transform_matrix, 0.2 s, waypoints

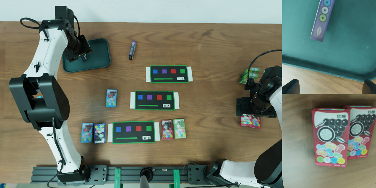R 233 -420 93, -7 -28 -96, -14 -95 28, 80. L 493 281 113, 26 -1 -96, 45 -88 13, 55. Camera 65 32 799, 33 -1 -94, 0 -100 1
right matrix: 0.987 -0.142 -0.073 0.233 -0.157 -0.948 -0.275 -0.420 -0.030 0.283 -0.959 0.093; gripper: 0.080
left matrix: 0.851 0.454 0.263 0.493 0.474 -0.881 -0.012 0.281 0.226 0.135 -0.965 0.113; gripper: 0.055

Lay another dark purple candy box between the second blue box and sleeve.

right matrix: 0.987 -0.142 -0.075 0.233 -0.157 -0.949 -0.274 -0.420 -0.032 0.283 -0.959 0.093
left matrix: 0.892 0.331 0.307 0.510 0.338 -0.941 0.033 0.293 0.299 0.074 -0.951 0.118; gripper: 0.050
